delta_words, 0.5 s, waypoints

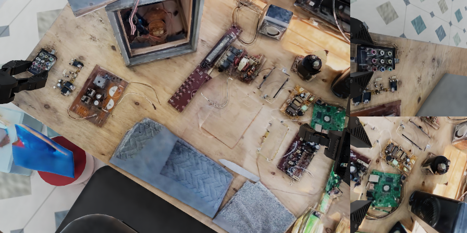R 380 922 168, 5 91 42, 99 1 -13, 93. L -379 948 337, 30 79 54, 87 0 -49, 49. Camera 1003, 0 98 22, 100 0 0

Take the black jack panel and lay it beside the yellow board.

R right 46 down 28 away 16 tipnear 1 cw 5 open 1 L left 12 down 15 away 11 ccw 1 close 44
